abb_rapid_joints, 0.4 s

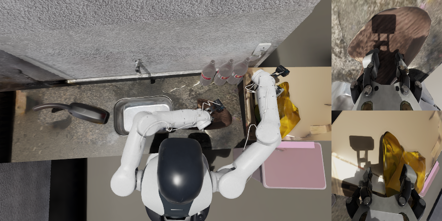R joints -157 47 137 -48 14 55 59, 528 -615 121, 5 -63 -78, -76 -53 38, 81. L joints 157 106 -152 -77 -37 24 -32, 368 -215 63, 24 -36 -90, -82 -57 0, 40. Camera 154 -5 1357, 18 6 -98, 2 -100 -6
T_ROB_R: MoveAbsJ [-157.1,46.9,137.3,-47.6,14.5,54.6,59.0], vmax, fine, tool0;
T_ROB_R: g_MoveTo 80.8;
T_ROB_L: MoveAbsJ [157.3,105.8,-151.7,-77.5,-36.9,24.2,-32.2], vmax, fine, tool0;
T_ROB_L: g_MoveTo 40.1;

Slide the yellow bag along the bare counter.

T_ROB_R: MoveAbsJ [-156.3,47.2,133.5,-48.2,20.2,54.4,55.6], vmax, fine, tool0;
T_ROB_R: g_MoveTo 80.3;
T_ROB_L: MoveAbsJ [157.3,106.4,-151.5,-77.4,-36.7,24.8,-32.1], vmax, fine, tool0;
T_ROB_L: g_MoveTo 40.0;
